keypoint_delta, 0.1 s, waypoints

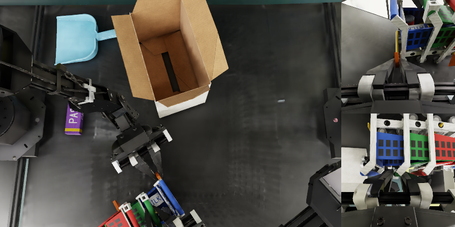R -54 674 -58, -45 62 64, -83 -2 -56, 11. L -54 753 31, 49 40 -78, -85 -1 -53, 6. Camera 802, -3 97 24, 100 3 0

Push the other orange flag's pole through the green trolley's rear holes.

R500501500491498494509499506 L493501496507500504497500498
